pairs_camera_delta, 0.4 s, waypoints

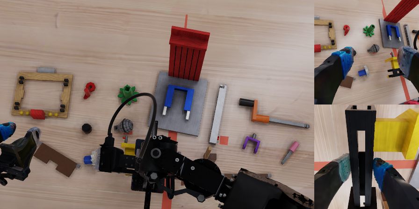R -23 131 839, -13 25 96, 9 -96 26, 24. L -221 42 692, 46 -55 70, 87 13 -47, 50. Camera 909, 0 -33 -94

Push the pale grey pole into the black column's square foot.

R: position x=+28 y=-95 z=-35 rotation rx=+25.6 ry=-6.9 rz=+8.9 grip=-24 | L: position x=+1 y=+0 z=+0 rotation rx=+0.1 ry=+0.0 rz=+0.3 grip=-1
